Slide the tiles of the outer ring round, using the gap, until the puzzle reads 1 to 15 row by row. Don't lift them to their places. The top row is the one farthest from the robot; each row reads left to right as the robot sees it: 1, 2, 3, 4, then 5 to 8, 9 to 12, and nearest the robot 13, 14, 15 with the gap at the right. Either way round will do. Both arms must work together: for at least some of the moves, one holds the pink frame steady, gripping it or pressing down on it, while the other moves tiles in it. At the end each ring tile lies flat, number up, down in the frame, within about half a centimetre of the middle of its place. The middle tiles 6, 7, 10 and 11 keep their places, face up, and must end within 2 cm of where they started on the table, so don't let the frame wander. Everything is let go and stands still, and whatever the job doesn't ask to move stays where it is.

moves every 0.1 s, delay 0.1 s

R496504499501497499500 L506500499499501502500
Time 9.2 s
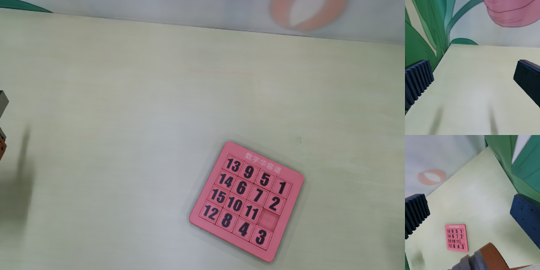C569 R599561287497584554577537448088e571569262 L411611308499536593600502501088e412607163

R492509498501494497500 L512497500498502504500
R490511498501492497500e476506484 L514497501498502504500
R490511498500492497500e474504483 L514497501499502504500
R488511497500493498500 L514497500498503504500
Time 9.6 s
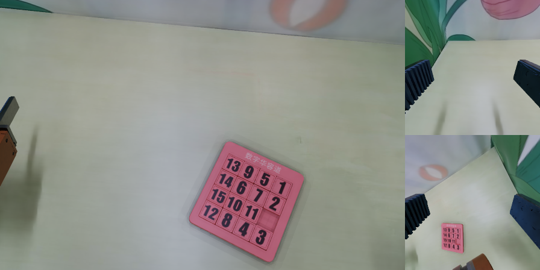C569 R595564287495583556584534458088e565571257 L416613307498540592600509498088e413607164

R489511497501493498500 L515497500498503504500
R490512497501493498500 L515496501499503504500
R491512497500493498500 L514497501498503503500
R491512496500493497500 L514497501498503503500
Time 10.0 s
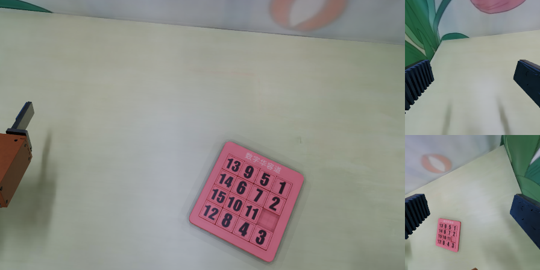C569 R591568286491582557589532468088e559575250 L422613306500545589599515493088e415608166

R490511496501493497500 L515497501498503503500
R490511496500493498500 L515497501497503503500
R491512497500493498500 L514497501498504503500
R491512497501493498500 L514496501498504502500
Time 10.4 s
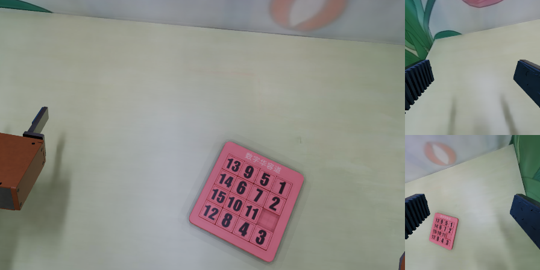C569 R587572285488580558594529479088e556579243 L428614305501549587597520487088e416608170

R490512495500493499500e505516483 L514497500497504502500
R490512495500493498500e510518484 L515497501498504502500
R493512496500493497500 L515497501498504503500
R491512496500493498500 L514497501498504503500
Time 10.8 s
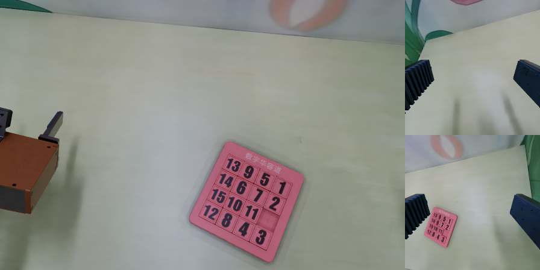C569 R583576283484579559596526491088e556584235 L434614304504555584595524480088e416609173

R491511496500494499500 L514497501498504501500
R490512495500494499500e508515482 L514498500497504501500
R491512495500493498500e512518481 L514497501497505502500e495501515
R493513495500493498500 L515497501498505502500e494501515
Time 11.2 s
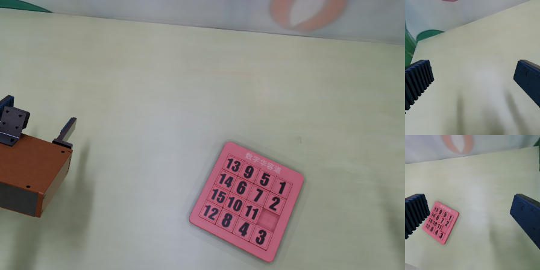C569 R578580282480579558597524502088e555589228 L440615303507560580593525472088e416610178

R491512496500494499500 L515497501498505502500
R491512495500494498500 L514498501497505501500
R490512494500493498500e511514480 L514498501498505500500
R491512494500493499500e515515481 L515497500498505501500
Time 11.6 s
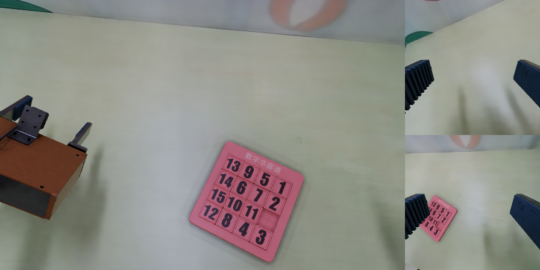C569 R573583281475577559597522513088e556593220 L446615302512564576590526465088e415610183

R493513495500494499500 L515498500497506501500
R492513495500494499500 L515497501498506500500
R491513494500493499481 L514497501498505501500
R490512494500493499481e510510480 L514498500497506501500
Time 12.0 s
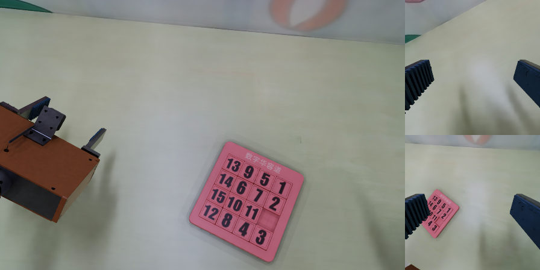C569 R570587279471577557596519523080e559597212 L451616301516568571586526456088e414610189

R491512494500494499490e512511480 L515497501497507500500
R492513494500494498500 L515497501498506500500
R491512494500494499500 L514497501498506500500
R491512493500494499483 L514499500497507499500
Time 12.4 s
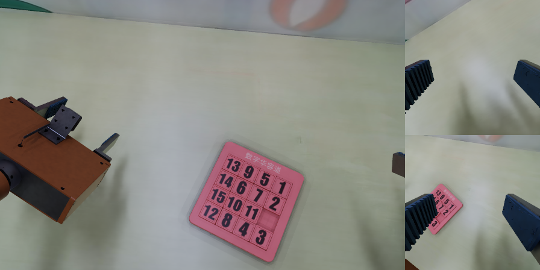C569 R566591278466576556593517532071e561599204 L458617300523572565581524446088e414610194

R491512493500494499483 L514498500497507499500
R491512494500494499492e510507481 L514498500498506500500
R491512494500494499500e512507481 L514498501498506500500
R492513493500494499482 L515499500497507499495
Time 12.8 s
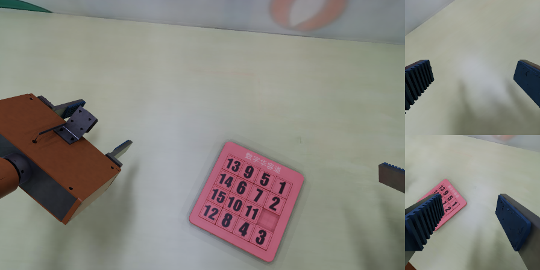C569 R562594276462575555590515541056e562601197 L464618298529576559575520437088e413609200

R491513493500494499483 L515498501498508499495
R491513493500494500491 L514498501498508499500
R491512493500494500500 L513498500498507499500
R492512492500494499483 L513498500498508499500
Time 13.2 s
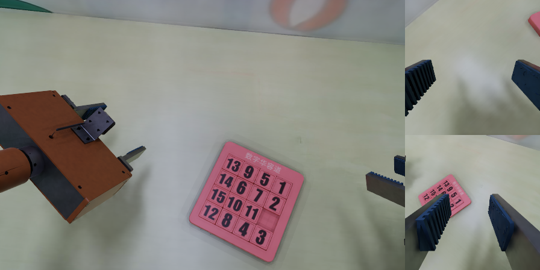C569 R557598274458574553586514550040e564602190 L470618297536578551567516428084e412608206

R491512493500494499483 L515498500498509499500
R491513493500494500492 L514498500498508499500
R491512492500494500500 L514499500498508499500
R492513492500495499487 L514499500498508498500
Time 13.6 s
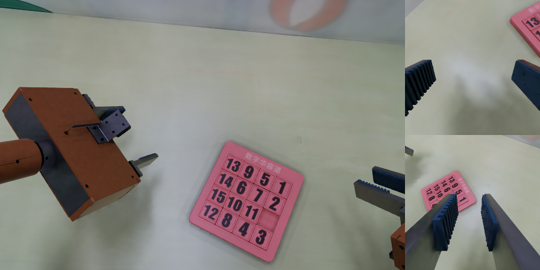C569 R554602272453573550581512558024e565602183 L476620295543580542557512418084e410607211

R491512493501494499487 L514498500498509498500
R491512492500494500493 L513498500498509499500
R492512492500495500487 L513499501498509498495
R491512492501495500488 L514499500498509498495
